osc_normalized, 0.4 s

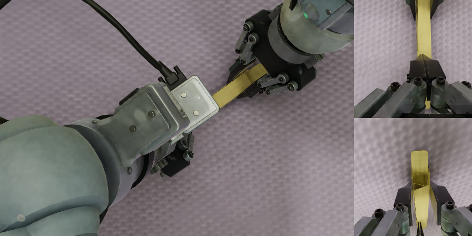R 405 -69 11, -25 34 -91, -81 -58 0, 20. L 369 -13 36, 28 -38 -88, -81 -58 0, 1. Camera 302 3 706, 9 0 -100, 0 -100 0

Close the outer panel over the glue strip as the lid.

[0.000, 0.000, 0.000, 0.000, 0.000, 0.000, 0.69, -0.008, -0.007, 0.007, 0.000, -0.004, 0.006, 0.34]
